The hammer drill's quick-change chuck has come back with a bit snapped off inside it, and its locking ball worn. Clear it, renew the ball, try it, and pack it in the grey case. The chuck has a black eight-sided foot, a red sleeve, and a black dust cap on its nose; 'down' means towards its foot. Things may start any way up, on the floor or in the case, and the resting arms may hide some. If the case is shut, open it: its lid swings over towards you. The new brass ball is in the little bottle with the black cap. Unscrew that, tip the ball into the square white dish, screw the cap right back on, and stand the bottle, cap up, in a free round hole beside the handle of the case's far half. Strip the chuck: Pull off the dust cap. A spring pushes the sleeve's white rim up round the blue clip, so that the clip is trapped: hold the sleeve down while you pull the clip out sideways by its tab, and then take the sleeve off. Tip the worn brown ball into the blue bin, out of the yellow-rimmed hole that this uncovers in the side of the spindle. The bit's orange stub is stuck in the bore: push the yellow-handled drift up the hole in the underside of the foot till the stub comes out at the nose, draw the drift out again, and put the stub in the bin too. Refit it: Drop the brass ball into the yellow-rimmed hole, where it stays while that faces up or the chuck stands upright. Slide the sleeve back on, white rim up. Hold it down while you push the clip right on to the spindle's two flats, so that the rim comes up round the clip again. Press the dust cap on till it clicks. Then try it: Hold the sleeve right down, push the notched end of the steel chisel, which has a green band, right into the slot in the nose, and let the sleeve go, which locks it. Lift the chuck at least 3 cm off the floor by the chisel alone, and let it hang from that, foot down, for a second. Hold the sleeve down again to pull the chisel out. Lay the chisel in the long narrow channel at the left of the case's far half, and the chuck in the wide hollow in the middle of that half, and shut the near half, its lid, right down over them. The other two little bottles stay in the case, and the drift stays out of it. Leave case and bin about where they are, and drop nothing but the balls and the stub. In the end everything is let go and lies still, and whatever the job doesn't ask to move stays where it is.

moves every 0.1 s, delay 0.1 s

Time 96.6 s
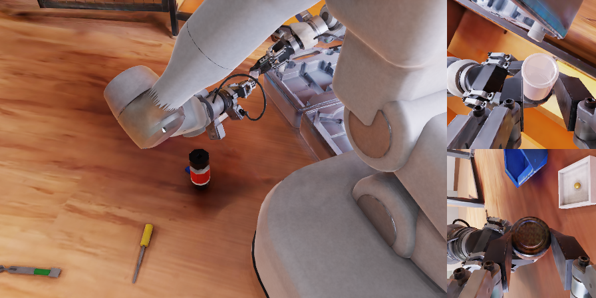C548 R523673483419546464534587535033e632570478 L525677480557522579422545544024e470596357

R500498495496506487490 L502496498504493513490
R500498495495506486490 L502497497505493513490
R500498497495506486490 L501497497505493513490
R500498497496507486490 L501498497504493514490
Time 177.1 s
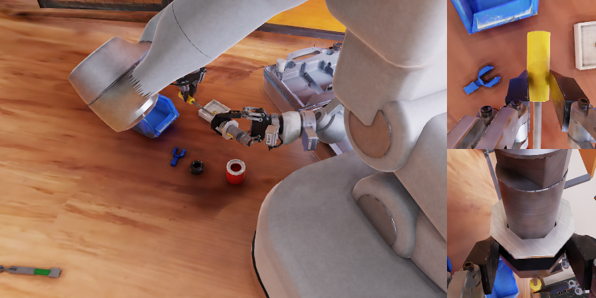C548 R496669423400493495506404527052e629606444 L475677457487598515574500567018e461586359

R498494499503499502490e502502496 L502498507e492490512
R498494499e502502496 L502500504e491489509
R499496501 L497500500
R499497500 L496501498
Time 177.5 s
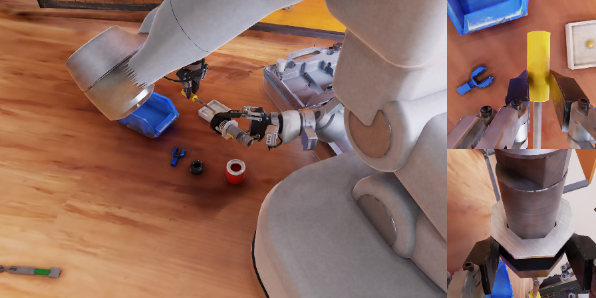C548 R496668423401492494506403523052e629606444 L477677459488598515574499567018e460585363

R499496499 L497500499
R499496499 L498500499
R499496499 L498500499
R499496499 L498500499
R499496499 L498500499
R499496499 L498500499
R499496499
R499497499
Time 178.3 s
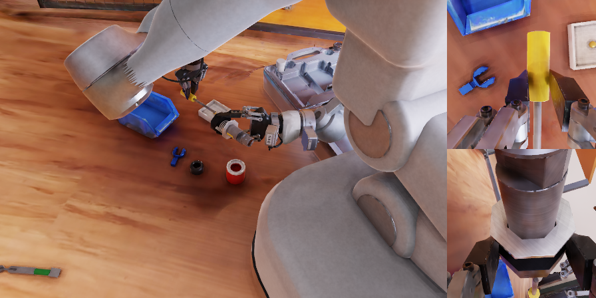C548 R496668423401492494507403523052e629606444 L476677459488598514574500567018e459584362

R499498499
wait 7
L498496486
L495492472501499500490
L501493477
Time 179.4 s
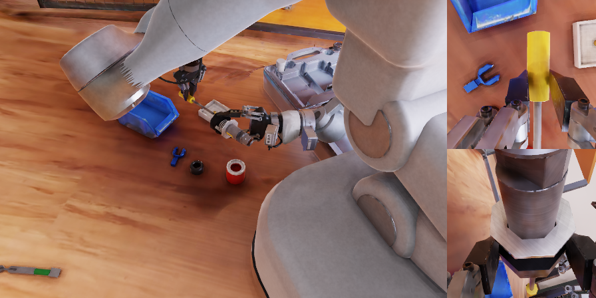C548 R496668423401491494507403524052e629606444 L474676455487598514574500568018e458583360

L510496489
L512497494e496494498
L508498493e495492498
L508498494
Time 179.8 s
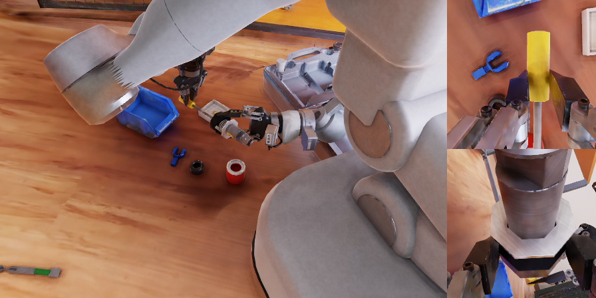C548 R496668423401491494507403524052e629606444 L476675449487598515573500568018e456579354

L510498494
L512498490
Re504503495 L514498487
Re504503495 L516497486
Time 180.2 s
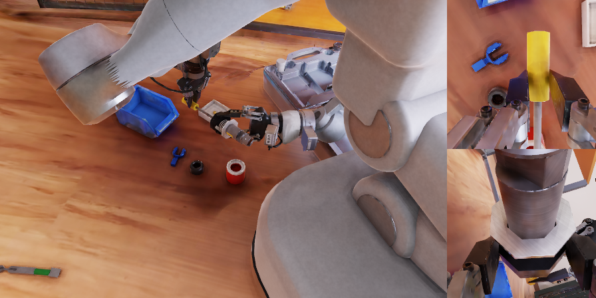C548 R496667422401491494507403524052e629606444 L479674446487598515573499568018e455578353

R501501503 L516497486
R501502502 L516497486
R501502501 L515497486
R501502501 L515497486
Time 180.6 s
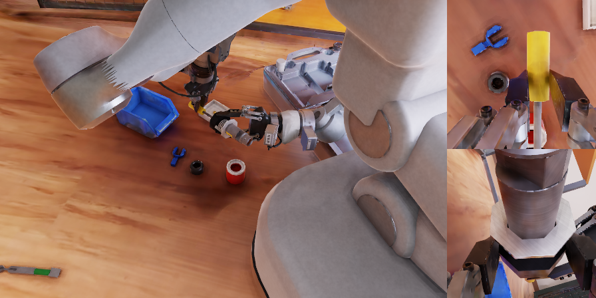C548 R495667422401491494508403524052e630607443 L484672440487598515573499569018e455577350

R501502502 L518498485
R501503505 L522499483e497495496
R501502504 L521499483e497494497
R500501504 L515499490
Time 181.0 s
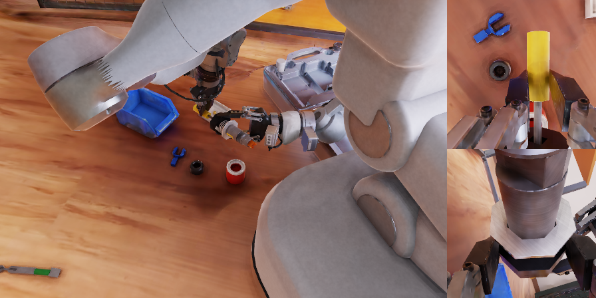C548 R496667421401491493507403524052e630607442 L488672435486598515573500569018e454575348

R500501504 L510500495
R500501504 L506500498
R500501504 L506500498
R500501503 L496502509
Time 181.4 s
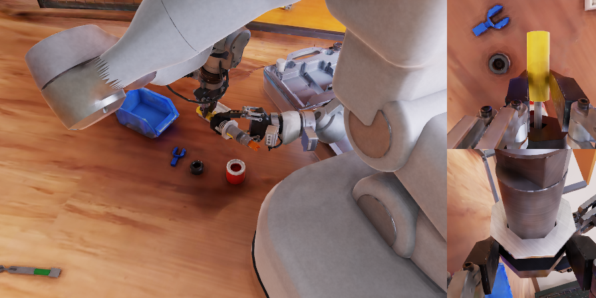C548 R496667422401491494507403524052e630607443 L489671434486598515573499568018e454574348

R500501502 L486504520
L485503519
R501500498e503502495 L481502520
R501500498e503503495 L479504524
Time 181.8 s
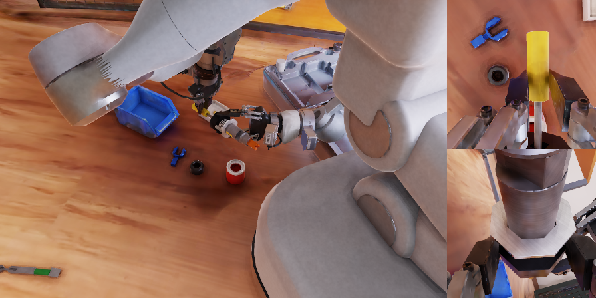C548 R495667423401491494507403523052e630607442 L485673440488598514574499567018e454575351

L482502520
R500500498 L481502520
R501500498 L479504524
R501500497 L482502519
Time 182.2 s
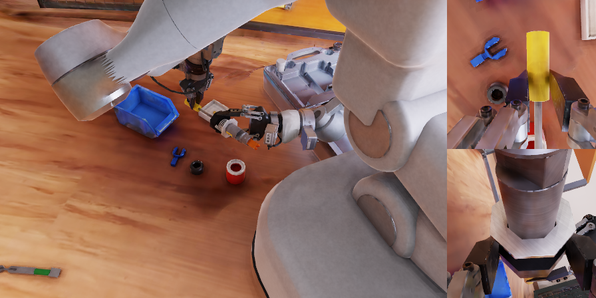C548 R496667423401491494507403523052e631607442 L478674448488598515574499567018e454577354

R500500497 L483506508502499502490
R500500497 L482512503
R500500497 L477516497501500503490
R500500497 L473516496501500504490
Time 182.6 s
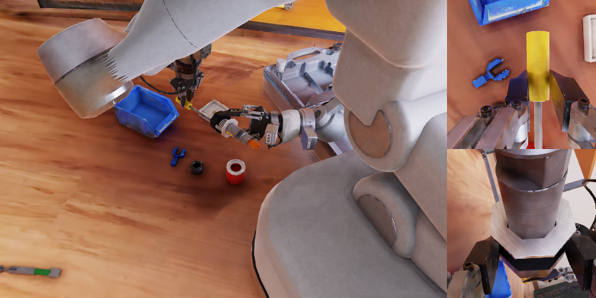C548 R496668423401491495507403523052e631607442 L472677451486598517574499567018e454577355

R500493511498503503490 L480516492
R500486524497507505490 L481514490501499502490
R499484532497509506490 L482513489501500503490
R500484532497509506490 L483514488501500502490
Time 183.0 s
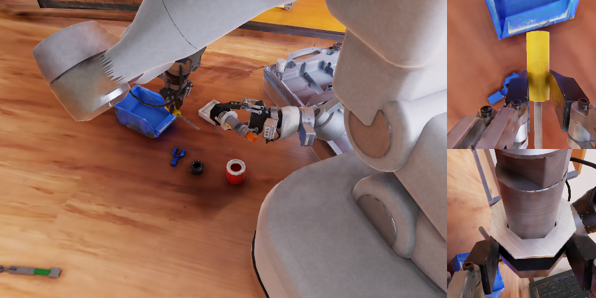C548 R496663432401485503515404525052e631608441 L463683448482597519574500567018e454576352

R500485532497509506490e503503493 L483514490501500502490
R500484532498509506490e502503493 L482514489501500503490
R500484532498509506490 L484513490
R500483532497509506490 L483514489501500502490
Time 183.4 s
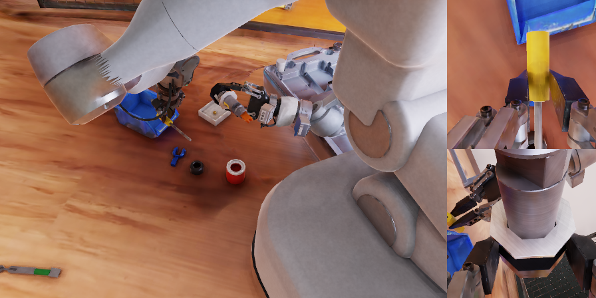C548 R496656446404477516526407526052e632608439 L457689444481596521574500567018e453574349

R499484532497509506490 L481513490
R499484531497508506490 L483515489501500502490
R499484531497508506490 L483515491502500503490
R500484532498509506490 L485516489
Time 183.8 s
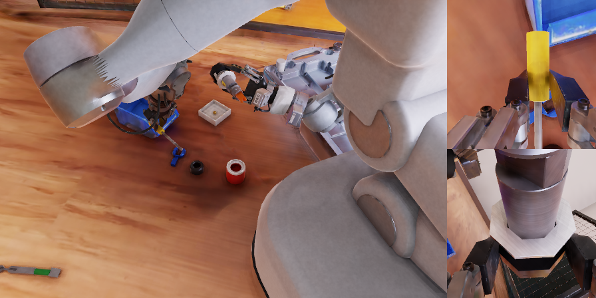C548 R496650459409471529537411526052e630609438 L451694441478594525575500567018e453574347

R500483532498509506490 L485516489501500502490
R500484532497509506490 L483516491
R500484532497509506490 L485517490501499502490
R499483532498508506490 L488518493
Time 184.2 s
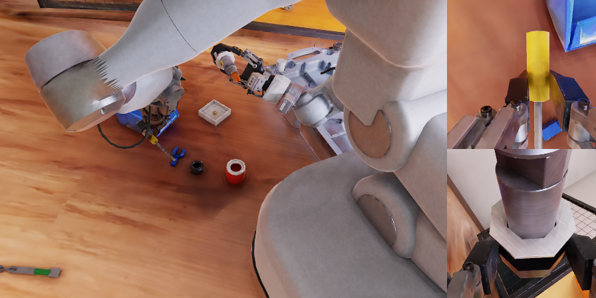C548 R496644471416465541547415524052e627610437 L446699438476594526574500567018e454575346

R499483532498508506490 L494521494501500501490
R499484531498508505490 L494519496
R499489519499505504490 L495513496
R500491515499504503490 L496510498
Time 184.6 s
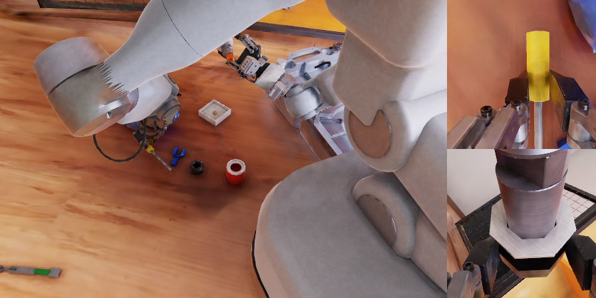C548 R496638484424460552556420520052e623610437 L443707436475593527574501567018e456577347

R500492515499504503490 L498510500501500501490
R499491515499504503490 L498511499
R498492512499503502490 L499509498
R499494510499503502490 L498507499
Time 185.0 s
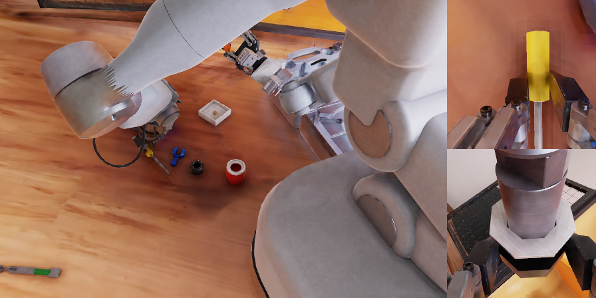C548 R497635489428459556559422519052e621610437 L442710436474593528574501567018e456579347

R499495508 L498506500
R498495506500501501490 L499505500
R499496507500502501490 L499505500
R499496507 L499505500501501501490
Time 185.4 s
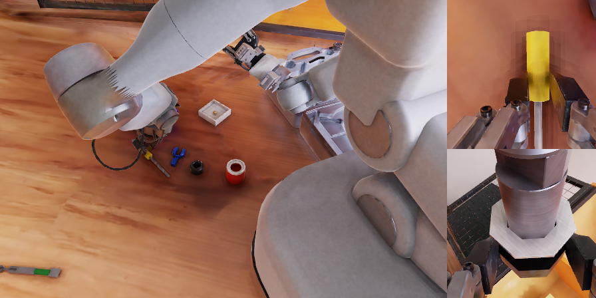C548 R497634493431458559562423517052e620610437 L441712435474593528574501567018e457580348

R499495505500502502490 L500505500
R500497504e497501496 L500503499
R499499500 L501501501
R499501499
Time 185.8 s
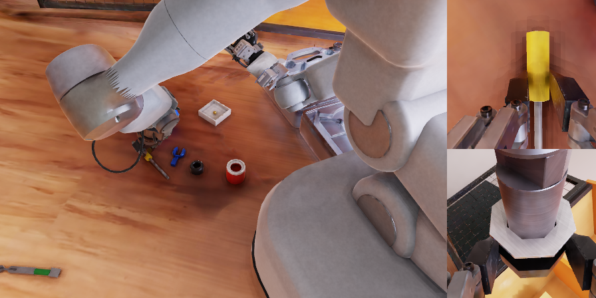C548 R497632495433457560563424516052e618610436 L441713435474592528574501567018e457580348

R499501499
R498500499
R498500498
R498500498
R499500498
R499500498
R499500498
R499500498
R499500498
R499500499
L500500500500500500514
L500500500500500500509
L500500500500500500507
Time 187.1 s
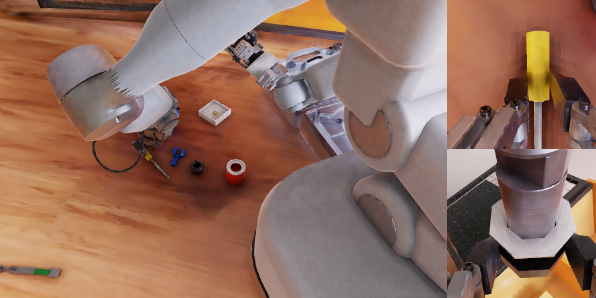C548 R497633495433457560563424516052e618610436 L441713435474592529575501567022e457580348

hold
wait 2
L503486495
L507473491
L517465499506498494500
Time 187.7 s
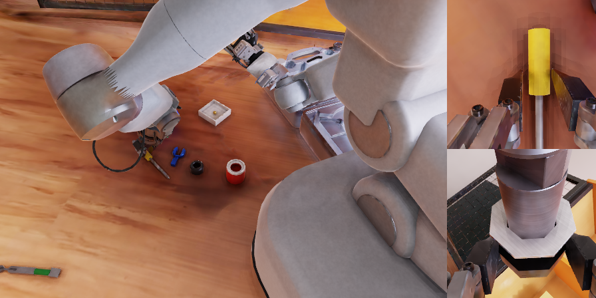C548 R497633495433457560563424516052e618610436 L441709433473592528574502567026e456577345

L528465509512497488500
L529465510514496487500
L528466509514496487500
L529466509513497487500
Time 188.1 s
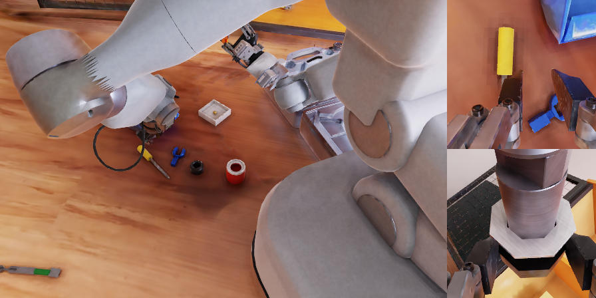C548 R497633495433457560563424516052e618610436 L451696436485589542569479569026e453568337

L527466508513496487500
L527465509514496487500e499481482
L527466507513496487500e500483483
L528466507513496487500
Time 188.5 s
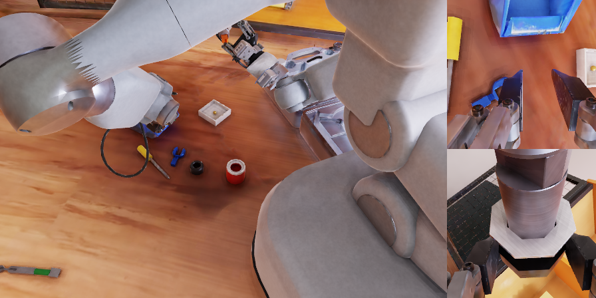C548 R497633495433457560563424516052e618610436 L462682441499581559558452566026e451559331

L527466508513496488500
L528467507513496487500
L528466508513497487500
L527467507513496487500
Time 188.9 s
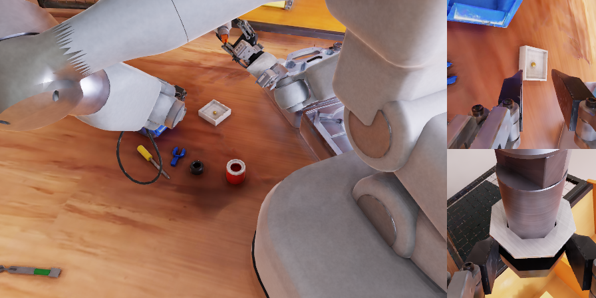C548 R496633495433457560563424516052e618610436 L472668445508566574543430557026e451554326

L526466508513496487500
L527467507512496487500
L526466508513496487500
L528466508513496487500
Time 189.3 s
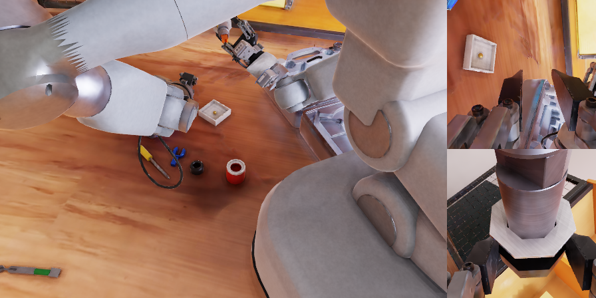C548 R496633495433457560563424516052e618610436 L484652449515545588522412542026e451552324

L528467508513496487500
L529466508514496487500
L527467508513496487500
L527467508513496486500
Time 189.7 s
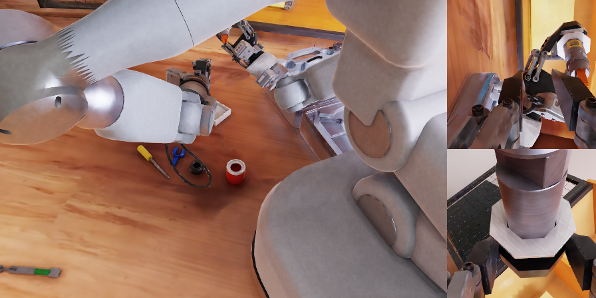C548 R496633495433457560563424516052e618610436 L493640452515527595506404526026e453556323

L526465509514496486500e516525489
L517481505507497492500e512517490
L506494501502499497500
L500498501
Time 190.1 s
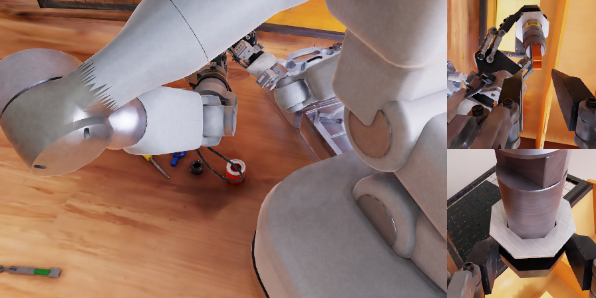C548 R496633495433457560563424516052e618610436 L501629454514511598491401513026e457563320

hold
hold
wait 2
L501500510
L502501519
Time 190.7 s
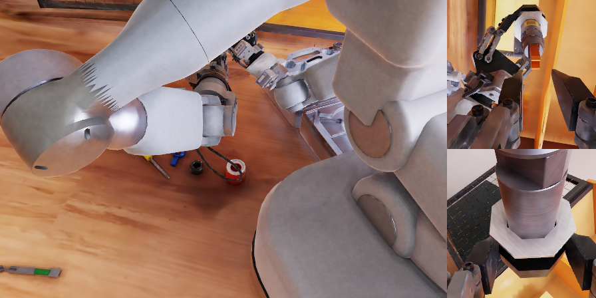C548 R496633495433457560563424516052e618610436 L501630455514511598490401513026e458564320

L502500520
L500500511
L500501509
L501502510
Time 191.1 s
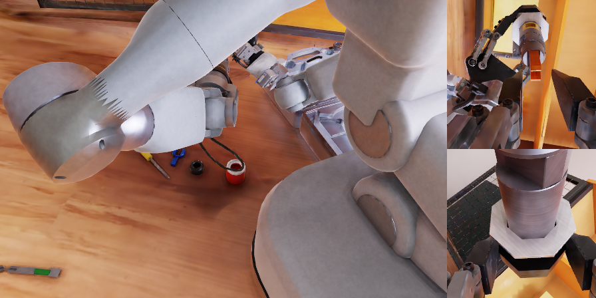C548 R496633495433457560563424516052e618610436 L502630461514511598490401512026e459568321

L502501510
L502501508
L502501507
L502501507
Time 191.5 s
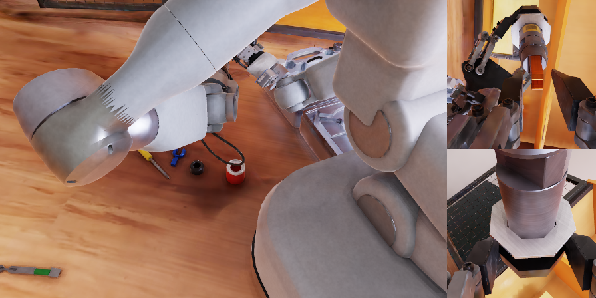C548 R496633495433457560563424516052e618610436 L502630465514511598490401512026e460571323

L502502507
L501502505
L501501502
hold
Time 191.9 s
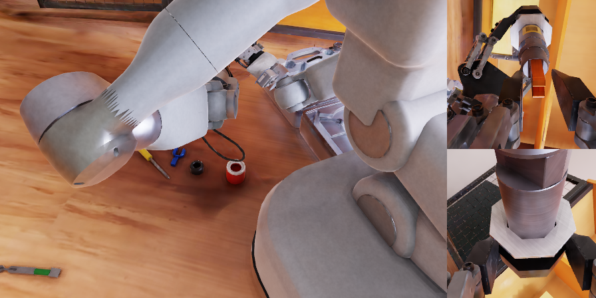C548 R496633495433457560563424516052e618610436 L502630467514511598490401512026e461573324

hold
hold
L501501500500500500475
L501500500500500500475
L500499500500500500479
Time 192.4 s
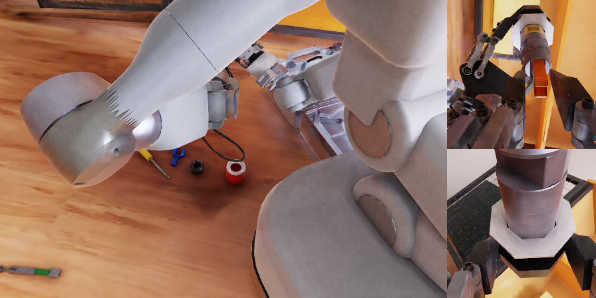C548 R496633495433457560563424516052e618610436 L502631467514511598490401512022e461573323

L500499500500500500479
L500499500500500500479
L502498489
L503496478
L504497472499501500485
L504496472499501500493
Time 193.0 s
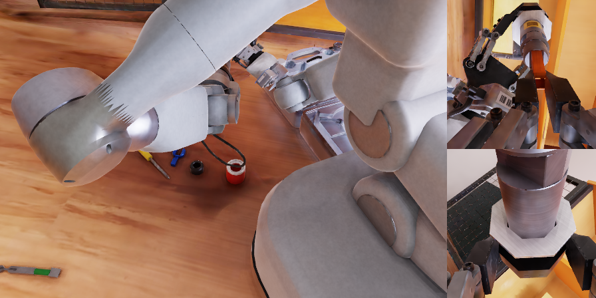C548 R496633494433457560563424516052e618610436 L503630461514511598491401512009e460569322

L504496470500500500492
R500500500 L500500500500500500492
L500500500
L498497497
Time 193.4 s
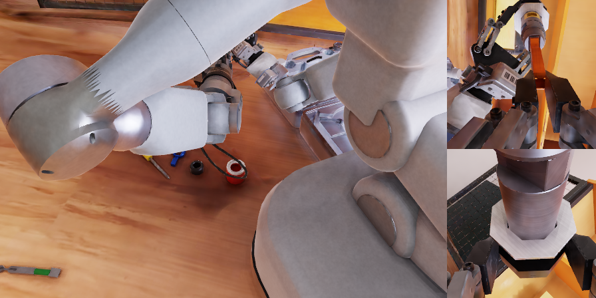C548 R496633495433457560563424516052e618610436 L504629456514512598491401513009e458565320

L499499495
hold
hold
L501497486
L503495472
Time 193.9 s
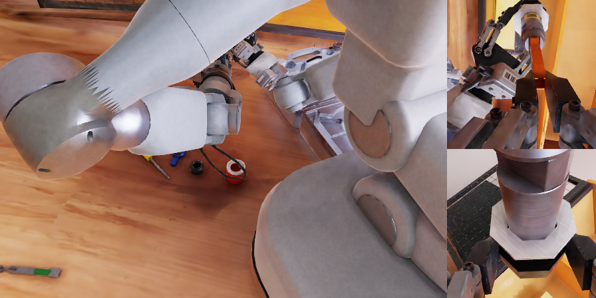C548 R496632495433457560563424516052e618610436 L503629453514511598491401512009e457562319

L493508481497500503492
L482523496493500507492
L473527504493500509492
L480516504496501506492
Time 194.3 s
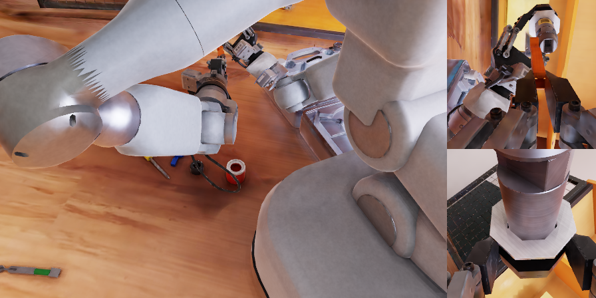C548 R496632495433457560563424516052e618610436 L499634448513518598497402518009e456558319

R499501499496497502490 L480517504495501506492
R498501499491494503490 L477522506494501508492
R499501499491493503490 L474522506494500509492
R499498499491493504490 L474523506493500509492
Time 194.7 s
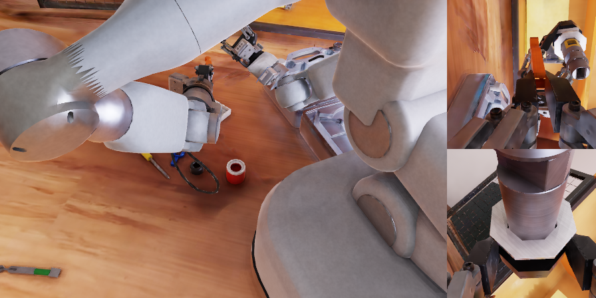C548 R496634494430460559564428528052e621610436 L490644450512529595508404528009e455558321

R498499499490493504490 L474524507493500508492
R498498499491494504490 L475522507493500508492e502507501
R498499499491494504490 L476523507493501508492
R498500499490493504490 L474524508493500508492
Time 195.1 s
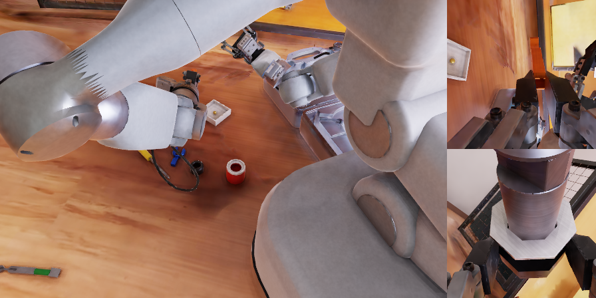C548 R494634493426465558564436543052e625609438 L481654453509540591519410538009e455560322

R499499499491493504490 L473523507493500508492
R499499499491493504490 L476523508493500508492
R498499499490493504490 L475525508492500508492
R499498500491494503490e507495509 L477523508492500507492
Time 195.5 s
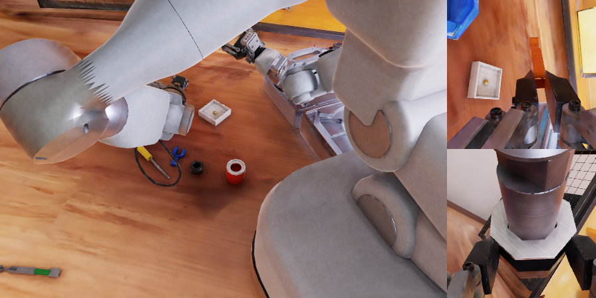C548 R494635492422469554561447558052e628609439 L471664455504551586529417548009e455564325

R498497500492494504490e506495510 L475523509492500508492
R496497498491492504490 L476525510492501508492
R497498498491493503490 L477524510493500507492
R499498499492493504490 L476524511492500508492
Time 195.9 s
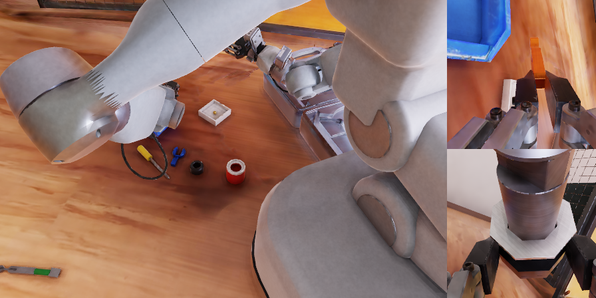C548 R493636492419473551558457569052e630607441 L463673458499560580538426556009e456569329

R497497499491493505490 L477525512491501508492
R498498501491494504490 L477522512493500507492e507520515
R499498501491493504490 L477523513493500507492e508521517
R498497500491493504490 L478525513492500507492
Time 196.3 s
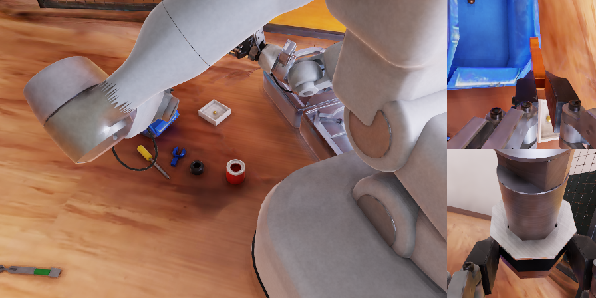C548 R492637491415475547553471580052e632606443 L455684462493569572546438564009e458576335

R498497500493494503490 L478521514493500507492
R498496499496496502490 L486513508496499504492
R499496499496497502490 L489511507496499503492
R499497499496496503490 L490513507495500503492
